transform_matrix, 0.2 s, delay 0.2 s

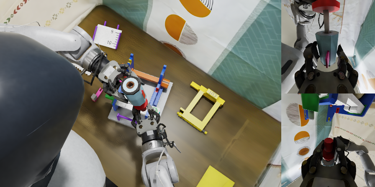R 352 -48 194, 68 72 -17, -74 65 -20, 26. L 338 -29 324, -11 -99 -3, 99 -11 10, 59. Camera 113 -203 1105, 28 19 -94, 55 -83 0
right matrix: 0.030 -0.736 0.677 0.352 -0.257 0.649 0.716 -0.048 -0.966 -0.195 -0.170 0.194; gripper: 0.026
left matrix: 0.102 0.989 -0.110 0.338 0.018 -0.112 -0.994 -0.029 -0.995 0.100 -0.029 0.324; gripper: 0.059

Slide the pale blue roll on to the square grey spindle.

right matrix: 0.029 -0.737 0.675 0.351 -0.256 0.647 0.718 -0.046 -0.966 -0.194 -0.170 0.195; gripper: 0.000
left matrix: 0.109 0.990 -0.084 0.337 0.038 -0.088 -0.995 -0.030 -0.993 0.106 -0.047 0.324; gripper: 0.019
